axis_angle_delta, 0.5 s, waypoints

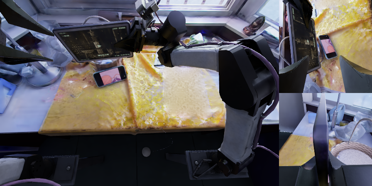R 409 53 245, -8 98 16, 100 8 5, 10. L 275 191 352, 19 -84 -52, -90 7 -43, 59. Camera 49 -12 549, 45 -3 -89, -3 -100 2

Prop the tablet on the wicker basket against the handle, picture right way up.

right position: 4.4 1.4 -1.5; rotation: 0.02 0.98 0.20 14.7; gripper: 0.0
left position: 0.0 0.0 0.1; rotation: -0.86 -0.31 -0.41 0.2; gripper: 6.0
